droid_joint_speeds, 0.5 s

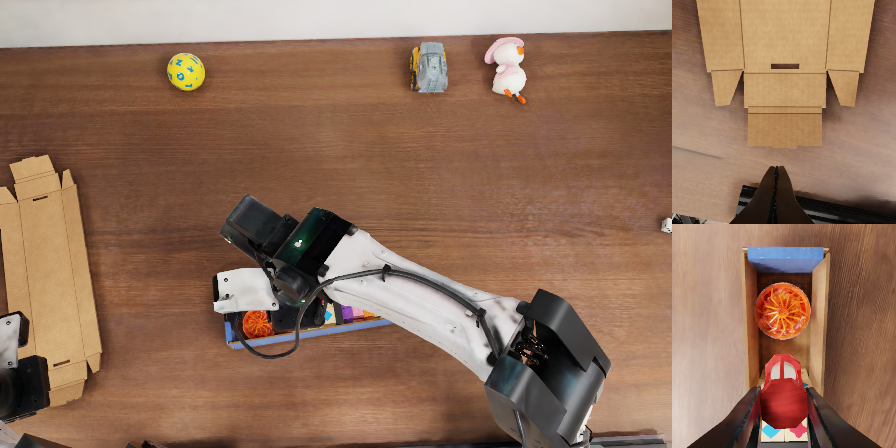R joints 54 111 90 -58 -8 -43, 223 96 113, -2 24 -97, 99 13 1, 26. L joints 60 76 47 -57 4 45, 119 431 91, 10 3 -99, 26 -97 -1, 0. Camera 33 30 896, 37 -1 -93, -3 -100 0

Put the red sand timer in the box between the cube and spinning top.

[0.00, 0.02, -0.07, 0.09, 0.00, 0.00, 0.80, 0.00, 0.00, 0.00, 0.00, 0.00, 0.00, 1.00]
